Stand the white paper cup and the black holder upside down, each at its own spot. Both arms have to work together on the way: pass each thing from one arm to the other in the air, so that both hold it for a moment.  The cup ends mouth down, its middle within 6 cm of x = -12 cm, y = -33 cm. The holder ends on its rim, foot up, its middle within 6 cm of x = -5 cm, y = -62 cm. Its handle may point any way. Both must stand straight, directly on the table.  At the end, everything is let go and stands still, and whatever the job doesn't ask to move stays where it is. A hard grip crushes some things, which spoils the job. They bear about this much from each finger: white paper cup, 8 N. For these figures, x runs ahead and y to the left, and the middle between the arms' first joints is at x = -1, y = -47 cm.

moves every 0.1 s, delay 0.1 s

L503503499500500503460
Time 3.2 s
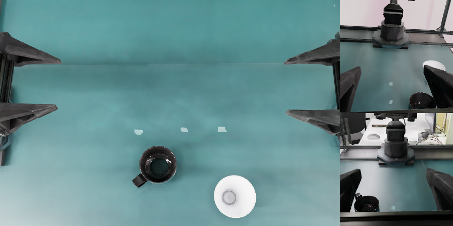C575 R541624294400500500500499600069 L456628296600503503503492400068

L505505498500501506460
L512510494501502513471
L517511492501503517491
L523517489502505523500
L526520486502506527500
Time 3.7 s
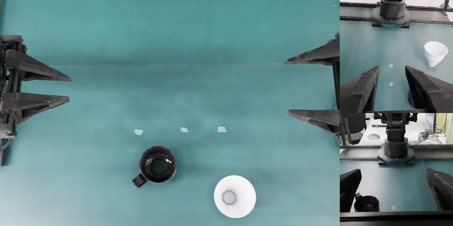C575 R541624294400500500500499600069 L460635296598522501503494400027

L527523485502506529500
L527523485503506529500
L527524485503505528500
L527524485503505528500
L527526485504504528500
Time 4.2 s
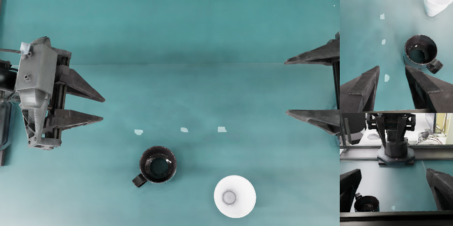C575 R541624294400500500500499600069 L471649291576564496498497400027

L527526486504504528500
L527527485505504528500
L527527486506504528500
L526529485506504528500
L526529486507503527500
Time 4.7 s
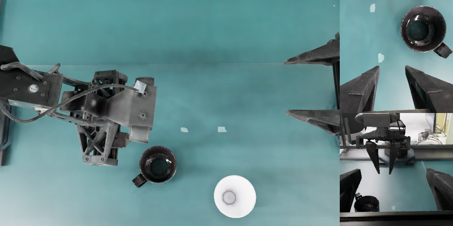C575 R541624294400500500500499600069 L482666286537593499492502400027

L524525486507502523500
L522521487506502521500
L517511489504502514500
L512504492503501509500
L508494494502501502500
